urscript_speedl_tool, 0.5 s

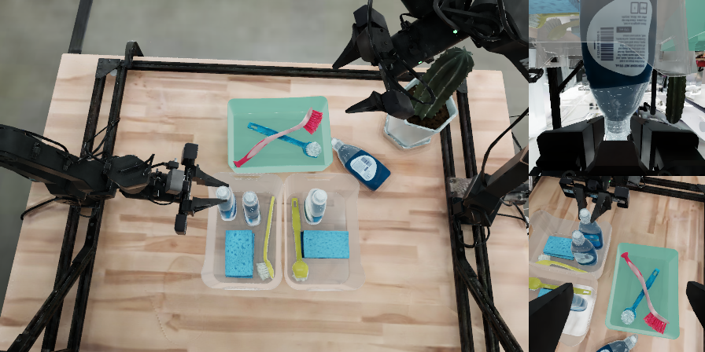R 136 575 335, -67 73 -13, -19 0 98, 79. L -85 779 205, 99 12 -8, 8 -1 100, 27. Camera 939, 0 95 30, 100 0 0

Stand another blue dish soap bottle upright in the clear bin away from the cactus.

speedl(in_tool([0.000, 0.000, 0.000, 0.00, 0.00, 0.00]), a=5) # right
rq_move(1) # right
speedl(in_tool([0.018, 0.001, 0.001, 0.00, 0.00, 0.00]), a=5) # left
rq_move(96) # left
